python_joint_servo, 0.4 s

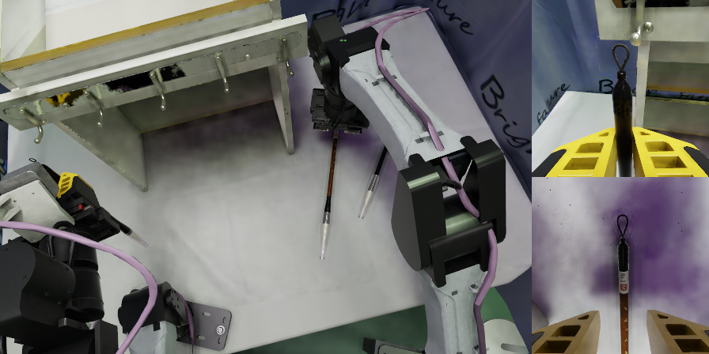R joints 30 132 115 -68 2 27, 409 -3 55, 9 1 -100, 5 -100 0, 31. L joints 29 13 40 -40 -6 -1, 152 336 285, 80 57 -21, 58 -82 -1, 9. Camera 60 -6 719, 31 17 -93, 20 -97 -11
right.servo_j([0.526, 2.310, 2.012, -1.195, 0.039, 0.473])
right.gripper.move(0.031)
left.servo_j([0.513, 0.222, 0.698, -0.696, -0.108, -0.012])
left.gripper.move(0.009)

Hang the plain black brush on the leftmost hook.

right.gripper.move(0.032)
left.servo_j([0.499, 0.295, 0.711, -0.679, -0.108, -0.025])
left.gripper.move(0.000)
